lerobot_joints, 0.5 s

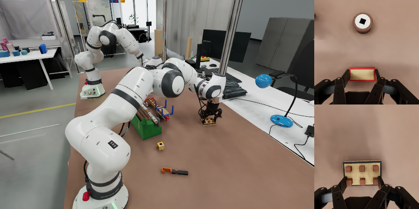R joints 31 57 -16 -68 17 124 -62, 708 -256 23, 0 0 -100, 97 -24 0, 77. L joints -57 39 31 -117 -26 160 -19, 595 289 17, 25 4 -97, 18 -98 1, 63. Camera 53 -936 716, 30 79 -53, 93 -36 0
{"right_j1.pos": 31.2, "right_j2.pos": 57.1, "right_j3.pos": -15.8, "right_j4.pos": -68.1, "right_j5.pos": 16.9, "right_j6.pos": 123.9, "right_j7.pos": -62.4, "right_grip.pos": 89, "left_j1.pos": -56.8, "left_j2.pos": 38.6, "left_j3.pos": 30.7, "left_j4.pos": -116.7, "left_j5.pos": -25.9, "left_j6.pos": 160.4, "left_j7.pos": -19.5, "left_grip.pos": 72}

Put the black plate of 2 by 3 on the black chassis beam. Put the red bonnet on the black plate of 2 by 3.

{"right_j1.pos": 31.9, "right_j2.pos": 52.1, "right_j3.pos": -16.9, "right_j4.pos": -69.1, "right_j5.pos": 16.1, "right_j6.pos": 119.8, "right_j7.pos": -62.0, "right_grip.pos": 42, "left_j1.pos": -62.3, "left_j2.pos": 32.9, "left_j3.pos": 37.4, "left_j4.pos": -118.3, "left_j5.pos": -23.1, "left_j6.pos": 155.1, "left_j7.pos": -21.0, "left_grip.pos": 26}
